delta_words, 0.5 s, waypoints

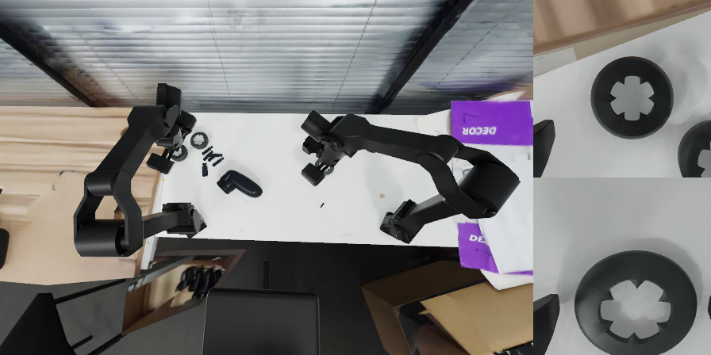R 165 714 216, 1 100 -1, 71 0 71, 79. L -309 659 262, -31 94 11, 38 1 92, 85. Camera 723, -3 97 24, 100 3 0

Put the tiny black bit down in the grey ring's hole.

R left 2 up 27 near 4 ccw 4 close 1 L open 1
